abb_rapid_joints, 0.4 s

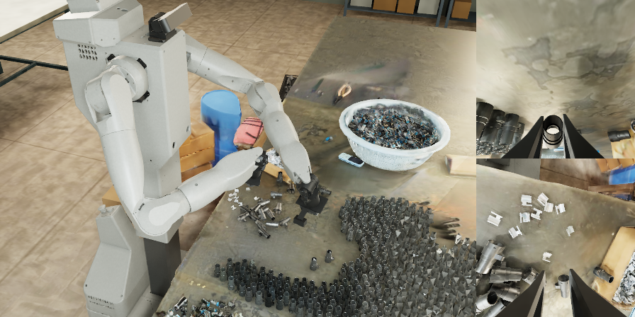R joints -31 -29 58 105 29 40 81, 393 66 109, -25 41 -88, -9 89 44, 25. L joints 63 14 -89 -61 -40 39 88, 659 46 47, 10 42 -90, -97 25 1, 19. Camera 899 -1446 1310, -29 77 -56, 94 35 0
T_ROB_R: MoveAbsJ [-30.7,-29.0,57.9,105.3,29.0,39.9,81.5], vmax, fine, tool0;
T_ROB_R: g_MoveTo 25.2;
T_ROB_L: MoveAbsJ [62.8,13.9,-89.4,-60.9,-40.0,38.9,87.6], vmax, fine, tool0;
T_ROB_L: g_MoveTo 19.4;

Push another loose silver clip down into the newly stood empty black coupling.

T_ROB_R: MoveAbsJ [-39.4,-24.4,71.1,108.0,35.3,38.5,87.7], vmax, fine, tool0;
T_ROB_R: g_MoveTo 25.4;
T_ROB_L: g_MoveTo 16.1;
